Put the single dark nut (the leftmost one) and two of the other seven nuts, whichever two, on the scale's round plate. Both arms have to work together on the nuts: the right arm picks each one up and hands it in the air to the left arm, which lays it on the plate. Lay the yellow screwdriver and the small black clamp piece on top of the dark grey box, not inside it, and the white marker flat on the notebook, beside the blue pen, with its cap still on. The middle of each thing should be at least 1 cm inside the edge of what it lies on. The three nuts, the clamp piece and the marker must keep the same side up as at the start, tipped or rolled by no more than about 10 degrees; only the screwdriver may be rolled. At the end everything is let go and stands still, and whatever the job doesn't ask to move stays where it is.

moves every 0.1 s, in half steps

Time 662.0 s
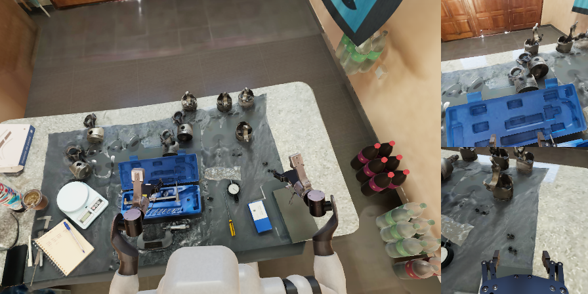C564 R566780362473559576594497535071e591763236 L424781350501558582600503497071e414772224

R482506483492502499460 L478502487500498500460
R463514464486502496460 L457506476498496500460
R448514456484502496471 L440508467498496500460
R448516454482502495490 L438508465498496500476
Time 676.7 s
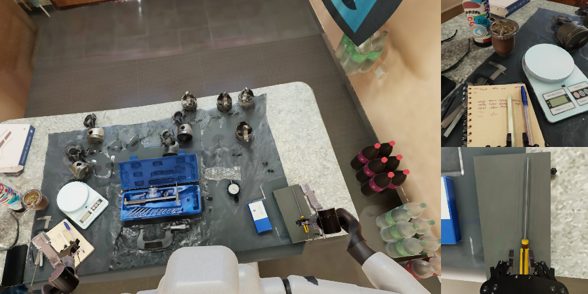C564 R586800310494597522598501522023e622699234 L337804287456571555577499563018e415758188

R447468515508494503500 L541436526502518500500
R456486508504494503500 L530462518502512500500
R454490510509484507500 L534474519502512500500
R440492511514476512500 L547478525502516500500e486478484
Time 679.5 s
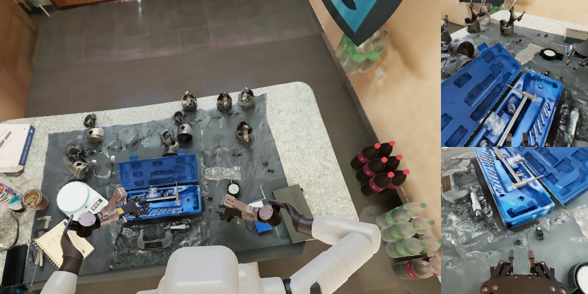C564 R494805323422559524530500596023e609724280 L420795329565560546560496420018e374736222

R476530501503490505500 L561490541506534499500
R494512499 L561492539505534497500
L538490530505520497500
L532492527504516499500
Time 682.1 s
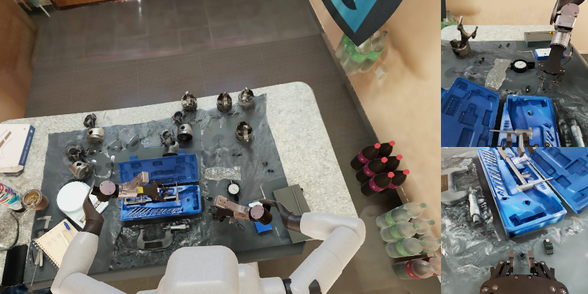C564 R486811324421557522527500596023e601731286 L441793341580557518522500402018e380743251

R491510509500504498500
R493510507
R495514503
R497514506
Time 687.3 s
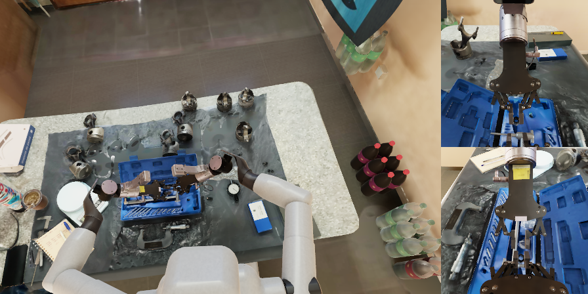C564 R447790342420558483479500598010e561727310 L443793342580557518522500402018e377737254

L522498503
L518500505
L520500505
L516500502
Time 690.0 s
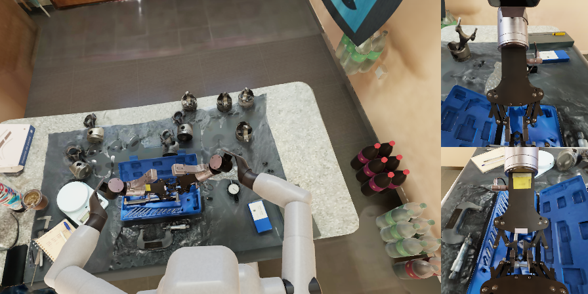C564 R447789343420558482478500598020e561727310 L448794344579558518522500402009e378736256

R553490512 L447498488
R569496528500512500500 L421508491500490502500
R564498535502524500500 L416516494497480504500
R564502535500528500500 L416516496495476503500
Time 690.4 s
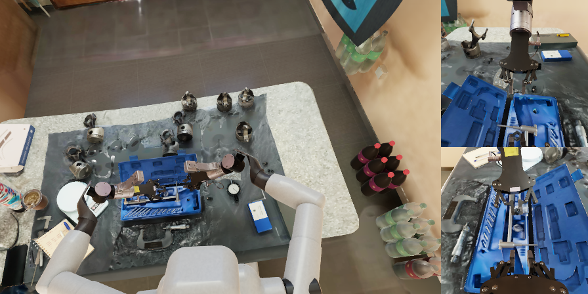C564 R460789348419558491488500599020e573726307 L435791343579556525529501404010e374733251

R562504535500528502500 L420514494495476503500
R563504539500528502500e555514470 L420514494497476504500
R563506537500528500500 L418514492497476504500
R561506539500528500500 L418516492497476504500
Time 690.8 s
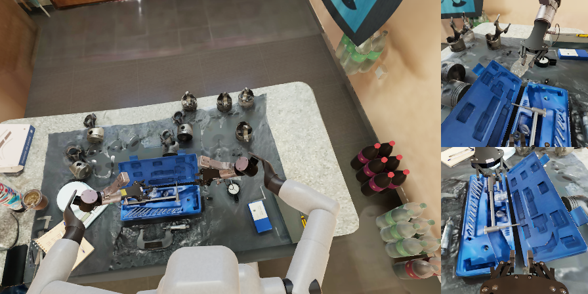C564 R472791356419558507508499600020e584728302 L421792344574556538545501411010e371729244

R561506537500528502500 L418516492497476504500
R563506537500528502500 L418516492495476503500
R564506535498528500500 L416516492495476503500
R563506537498528500500 L418514494495476503500
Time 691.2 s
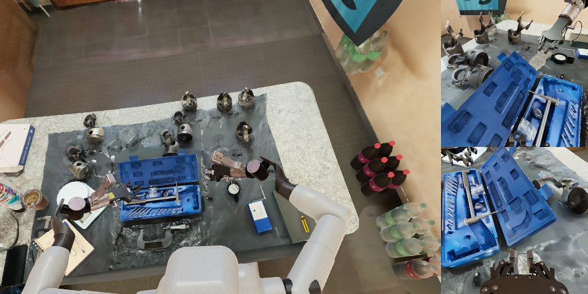C564 R483792363421558521526500597020e591728297 L408792344568555548558500418010e369725239

R563504539500528500500e531512468 L416514492495476503500
R563506537500530500500e529514468 L416514492497474504500
R561508537500530500500 L416516492497474504500
R562510535500530500500 L419516490495476503500
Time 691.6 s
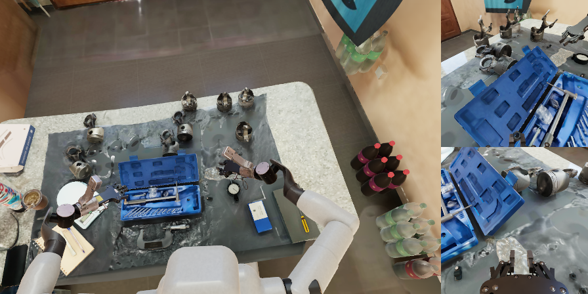C564 R497794372428558539548500588020e597730291 L392792345557555561573500431010e368721234

R563510537500532500500 L416514492495476503500
R562514535500530500500 L416514492495476503500
R562516535500528500500 L416514492495476503500
R559520537500526502500 L416514492495476503500
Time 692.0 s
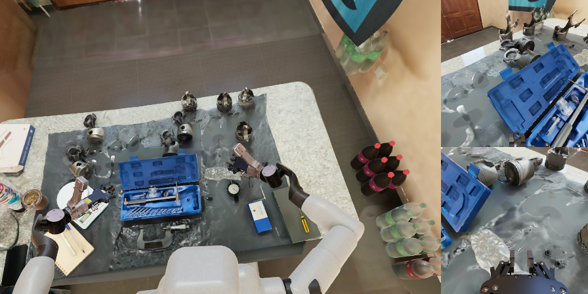C564 R508797378437558552563500578020e600731288 L379793345548556568582499443010e367719233

R561522539500526502500 L416514492497476504500
R561526537500530500500e501524482 L419516490497476504500
R559528537502532500500e499528482 L419518490495476503500
R549540527500530502500 L419520490495476503500
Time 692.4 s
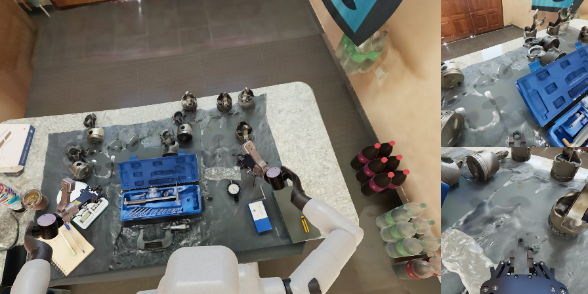C564 R522804386450558565579499561020e600735285 L362794346534556576591500460010e367718232

R541542524500526502500 L419520490495476503500
R520524513500514500500 L423524491496476501500
R505506507 L423526491496476501500
R499496504 L423530491496476501500
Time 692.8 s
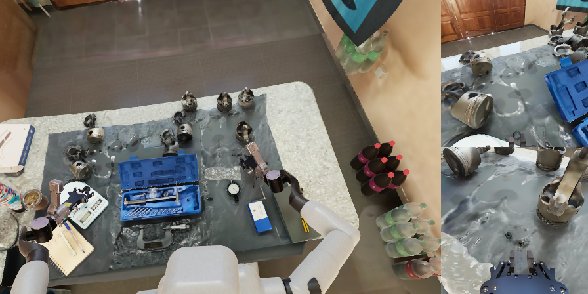C564 R525808388456558569584500554020e598738284 L349796346522556580596500474010e367719232

R501494504 L424530491496476501500e508528501
R501494504 L453520491496486501500e504522499
R501494504 L459520490496486501500
R501496504 L453522489496484501500
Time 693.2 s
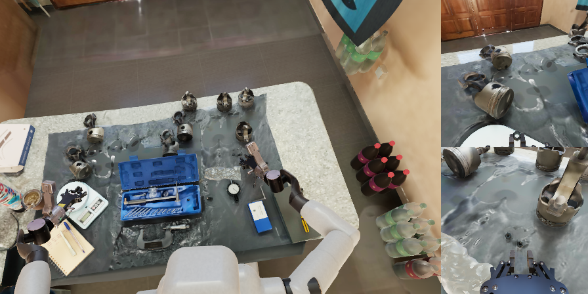C564 R525808388456558569584500554020e598738284 L337799346511556582599500488010e368724233

R502496502 L453524489496486501500
R500498502 L469516491498492502500
L475514494498492502500
L473514494496492501500
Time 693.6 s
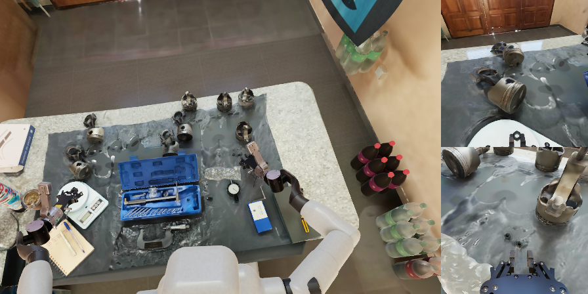C564 R526808388456558569584500554020e598738284 L332801346506556583600500494010e369726234

L475514492496492501500
L477510493498494502500
L481512491
L481512491496496501500
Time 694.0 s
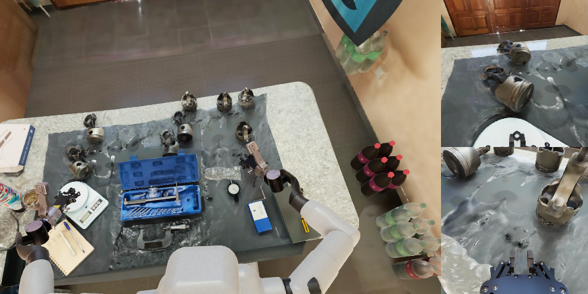C564 R525808388456558569584500554020e598738284 L329802346502556583600499498010e369727235

L481510493496494501500
L481512491496494501500
L487510492
L491508491
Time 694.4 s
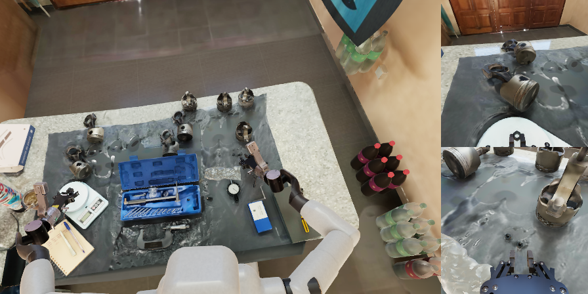C564 R525808388456558569584500554020e598738284 L326802346500557582600499501010e370728236

L493508491
L493508491
L495508491
L495508491
L497506493
L497506493
L499504496
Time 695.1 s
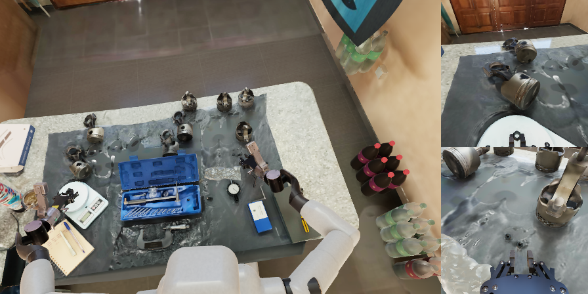C564 R525808388456558569584500554020e598738284 L326803345499557582600500501010e370728236

hold
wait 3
R492506513 L500508500
R484512524500498500500 L498516500
R482512524 L502518502
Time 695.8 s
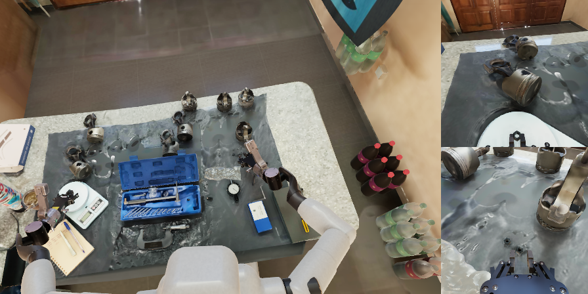C564 R524809392456557569584500554020e595739286 L325806344499558581600500501010e370729236

R490508515 L503510505
R493510509 L503506505
R493512509 L501504504
R493514509500496500500 L503504505
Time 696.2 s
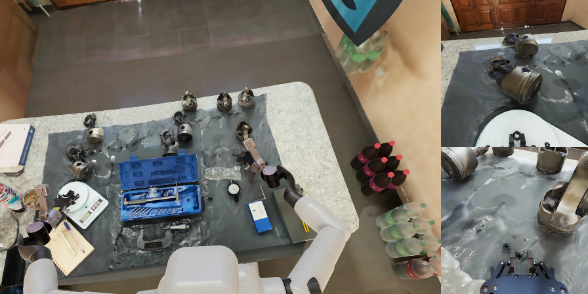C564 R522811394455557569584500555020e592740288 L325807344499558581600500501010e371730237

R493510507 L503504505
R497512506 L503502505
R495514503 L501500504
R496516501 L504500503
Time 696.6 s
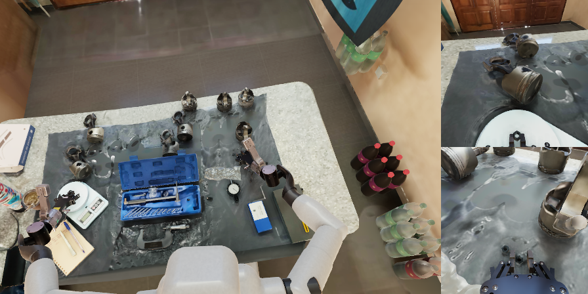C564 R521812396455557568583500555020e590741289 L325808344499558581600500501010e371731237

R498510500 L504500503
R499506496 L504500503
R501504496 L504500503
R499504496
R499504496
R499504496
R499504496
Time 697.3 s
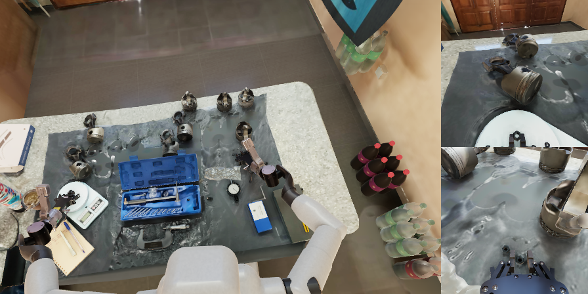C564 R521813396455557568583500555020e590742290 L325808345499558582600500501010e371731237

R500502498
hold
hold
hold
R500500500500500500485 L500500500502500500509
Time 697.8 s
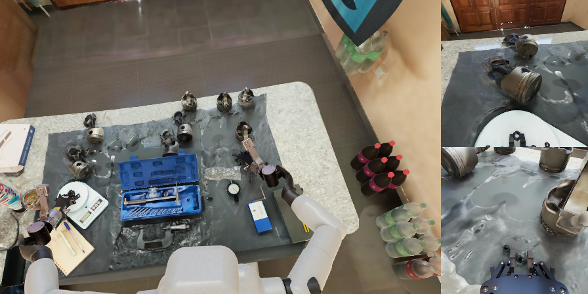C564 R521814396455557568583500556017e590742290 L325808345499558582600500501010e371731237

R500500500500500500485 L500500500502500500509
R500500500500500500491 L498500498500500500507
hold
L496500497
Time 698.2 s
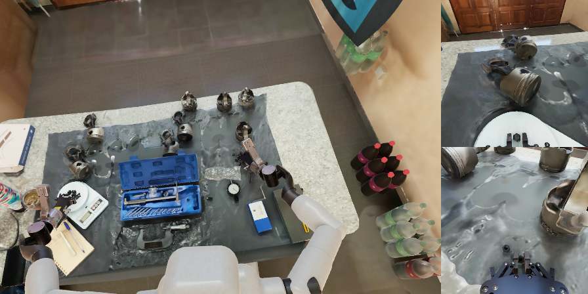C564 R521814396455557568583500556010e590741289 L326807345500557582600500501018e371730237

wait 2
R496464497 L509468491500502502500
R493426495 L521436483500506502500
R479414491500494500491 L536434489500510500500
R466426483502488500491 L545458496500510500500
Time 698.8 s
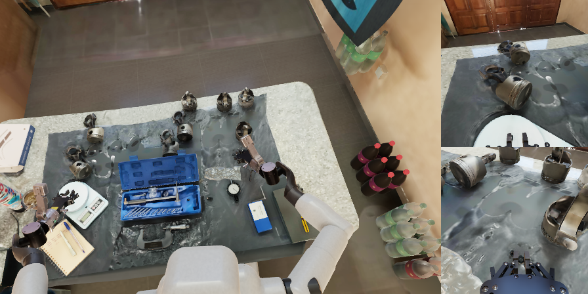C564 R519804394454558567582500557010e594738289 L329799343501558582600500498018e368722231

R466448481500488502491 L544474500500508500500
R463458476500488502491 L552478502500514500500
R458462472500488500491 L564480503502522500500
R446470466500480500491 L574486505502526500500
